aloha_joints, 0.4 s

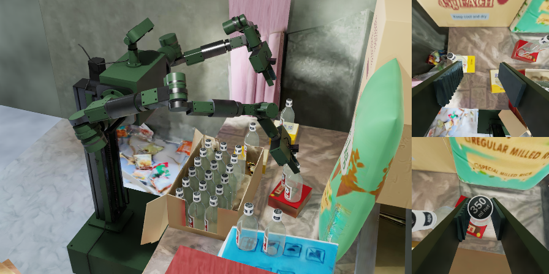R joints 23 94 -39 -56 106 48 50, 709 -103 207, 56 9 -82, 16 -99 1, 28. L joints -18 67 -22 -103 -84 111 -78, 517 254 367, 47 2 -88, 3 -100 0, 52. Camera 872 -1534 1303, -28 77 -56, 94 34 0
[-0.309, 1.161, -0.391, -1.790, -1.460, 1.931, -1.354, 0.60, 0.394, 1.638, -0.680, -0.973, 1.853, 0.834, 0.864, 0.32]

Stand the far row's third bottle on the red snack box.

[-0.306, 1.162, -0.390, -1.801, -1.457, 1.929, -1.360, 0.61, 0.383, 1.640, -0.690, -0.980, 1.839, 0.815, 0.882, 0.00]
